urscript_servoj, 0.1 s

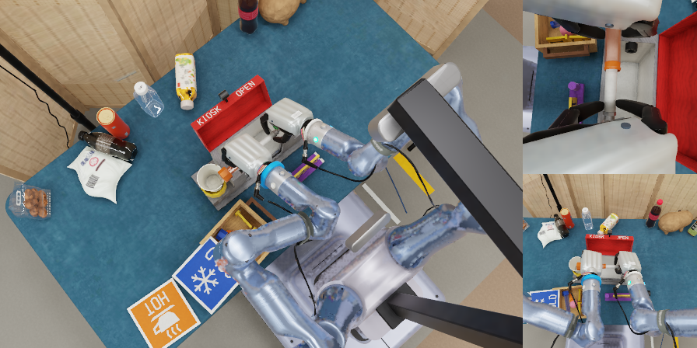R joints 98 -60 13 -120 27 66 -28, 437 -53 232, -2 42 -91, 100 4 0, 15, tips -2 82 128, 0 121 134, -11 89 83, -29 88 79, -49 93 78. L joints -94 -88 -42 -106 -28 105 84, 438 42 234, 15 0 -99, 99 -4 15, 21, tips 8 72 133, 10 117 139, 16 85 84, 33 86 78, 51 92 73. Camera 204 194 1292, 16 -15 -98, -66 -75 1
servoj([1.7095, -1.0421, 0.2201, -2.0937, 0.4738, 1.1586, -0.4959]) # right
rq_move(219) # right
set_thumb([-0.002, 0.082, 0.128]) # right
set_index([0.000, 0.121, 0.134]) # right
set_middle([-0.011, 0.089, 0.083]) # right
set_ring([-0.029, 0.088, 0.079]) # right
set_little([-0.049, 0.093, 0.078]) # right
servoj([-1.6431, -1.5419, -0.7368, -1.8553, -0.4920, 1.8380, 1.4731]) # left
rq_move(204) # left
set_thumb([0.008, 0.072, 0.133]) # left
set_index([0.010, 0.117, 0.139]) # left
set_middle([0.016, 0.085, 0.084]) # left
set_ring([0.033, 0.086, 0.078]) # left
set_little([0.051, 0.092, 0.073]) # left

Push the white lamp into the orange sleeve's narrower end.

servoj([1.7208, -1.0519, 0.2261, -2.0868, 0.4841, 1.1593, -0.4981]) # right
rq_move(255) # right
set_index([0.000, 0.120, 0.134]) # right
set_ring([-0.029, 0.088, 0.080]) # right
servoj([-1.6566, -1.5503, -0.7428, -1.8394, -0.4947, 1.8353, 1.4751]) # left
rq_move(255) # left
